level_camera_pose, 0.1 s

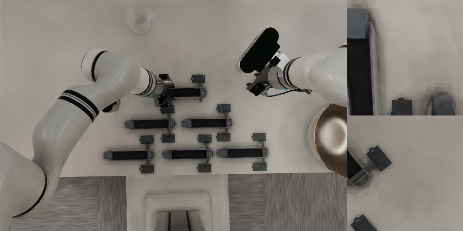R 224 650 115, -6 99 11, 61 -5 79, 30. L -7 699 87, 31 95 0, -1 0 100, 30. Camera 720, 0 100 3, 100 0 0
R556662279494599511561495579030 L498675272531595500499500600030

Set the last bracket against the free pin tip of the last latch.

R564663279492599509550496586031 L498675272531595500498500600000
